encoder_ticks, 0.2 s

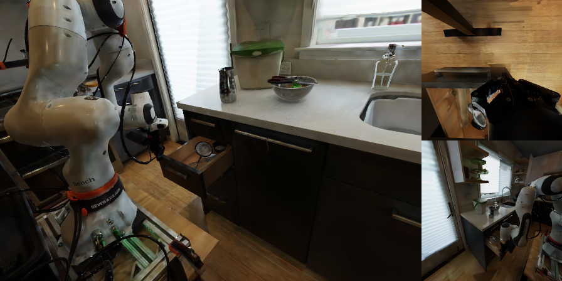R joints 34 29 1 -144 -10 171 45, 346 261 -206, -2 -3 -100, 0 100 -3, 0. Camera -100 -567 370, 62 61 -50, 64 -76 -13
2439,2381,2061,415,1939,3996,2556,0

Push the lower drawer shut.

2526,2447,1956,474,1910,4074,2596,0
